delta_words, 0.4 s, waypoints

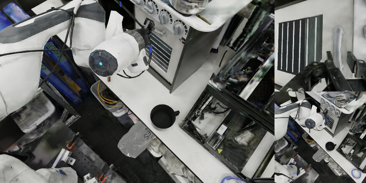R 34 517 505, 37 51 78, 39 -84 37, 32. Camera 848, -3 90 44, 100 3 0

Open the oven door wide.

R right 16 down 21 away 41 tipaway 1 open 1
